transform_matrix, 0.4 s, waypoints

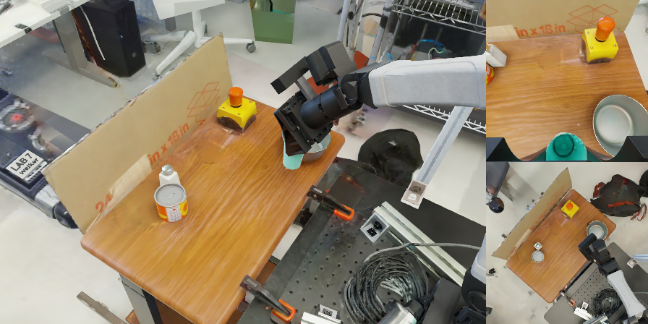R 423 -131 119, 63 -2 -78, -3 -100 0, 45. Camera 166 420 706, 40 -55 -73, -81 -59 1
matrix: 0.775 -0.028 0.631 0.423 -0.023 -1.000 -0.017 -0.131 0.631 -0.002 -0.776 0.119; gripper: 0.045

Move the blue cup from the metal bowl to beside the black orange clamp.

matrix: 0.770 -0.124 0.626 0.413 -0.098 -0.992 -0.075 -0.083 0.631 -0.003 -0.776 0.094; gripper: 0.035
